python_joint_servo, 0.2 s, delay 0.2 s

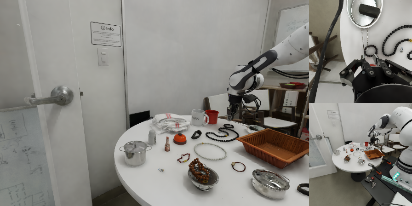R joints -33 68 -2 -62 5 136 -28, 653 -428 55, 9 -2 -100, 14 99 -1, 32. Camera 430 639 403, 61 -75 -25, -78 -63 1
arm.servo_j([-0.570, 1.186, -0.030, -1.087, 0.086, 2.365, -0.491])
arm.gripper.move(0.032)

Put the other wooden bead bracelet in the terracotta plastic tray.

arm.servo_j([-0.595, 1.208, -0.007, -1.038, 0.058, 2.327, -0.497])
